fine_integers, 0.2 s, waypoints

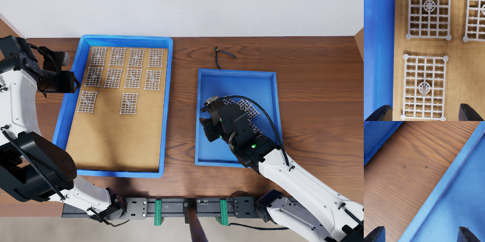R 297 -59 150, 63 39 -68, 49 -87 -5, 43. L 407 414 193, 42 -2 -91, -3 -100 2, 43. Camera 55 28 794, 34 0 -94, 0 -100 0
29692,-5911,14987,-25888,-6489,-11174,4315,40742,41441,19281,30465,-331,6784,4310

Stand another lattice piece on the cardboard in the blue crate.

27252,-12483,14194,-25502,-6929,-11323,4416,40757,41460,19228,30579,-269,6745,4440
